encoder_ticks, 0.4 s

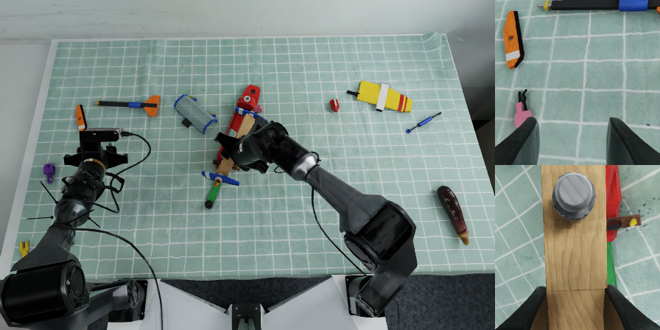R joints 42 108 -88 9 50 67, 327 33 143, 22 37 -90, -44 -79 -43, 30. L joints 12 84 -39 59 3 -48, 368 381 116, 69 21 -69, 9 -97 -20, 38. Camera 6 0 928, 36 -1 -93, -2 -100 0
2523,3271,1049,2156,2616,2806,30,2181,3005,1608,2714,2088,1507,38

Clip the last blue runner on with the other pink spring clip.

2523,3271,1049,2156,2616,2806,17,2309,3095,1603,2707,1964,1511,36
